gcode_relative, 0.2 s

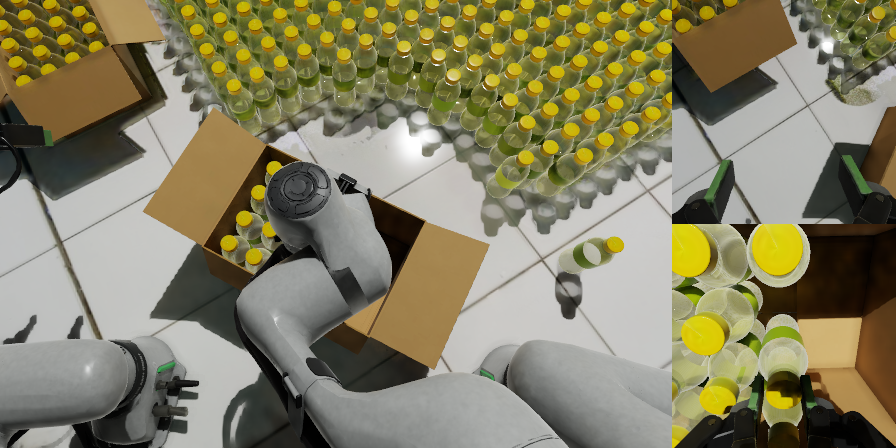R 214 6 171, 0 0 -100, -45 -89 0, 36. L 343 445 370, 44 -2 -90, 3 -100 4, 90. Camera 57 -47 925, 28 3 -96, 2 -100 -3

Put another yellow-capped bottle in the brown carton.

T1 G91 G1 X-1.4 Y-0.7 Z19.2 A-0.1 B0.5 C0.0 S45.4
